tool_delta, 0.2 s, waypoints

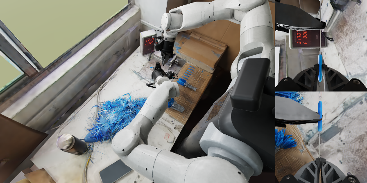R 173 682 595, -7 93 -37, -27 34 90, 1. L 103 682 564, -14 42 90, 12 91 -40, 4. Camera 833, 0 87 50, 100 0 0

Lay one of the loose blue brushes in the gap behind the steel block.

R500499500501501500499 L498500493500500500512
